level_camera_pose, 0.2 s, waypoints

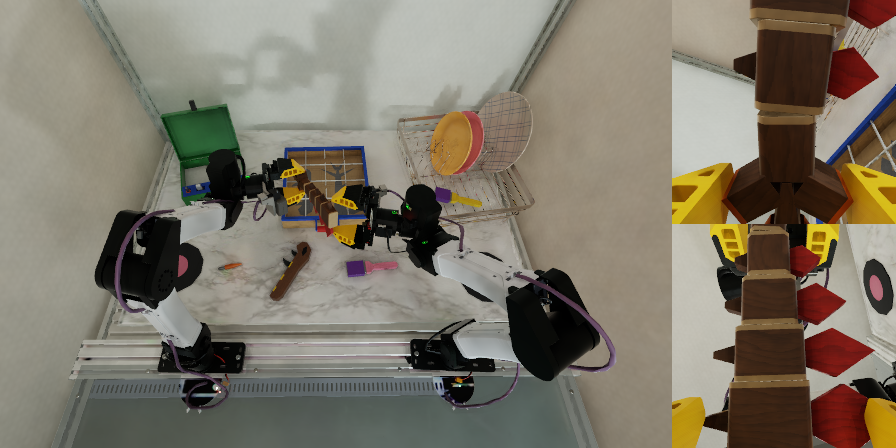R 13 601 376, -98 6 18, 0 95 -33, 81. L -75 632 492, 98 5 20, 3 93 -36, 53. Camera 854, 2 86 51, 100 -2 0
R503650344402506518500595467081 L481658373598505520503593464053

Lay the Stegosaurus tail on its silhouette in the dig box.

R503648344402503518498596471081 L481658373598505520503593464012
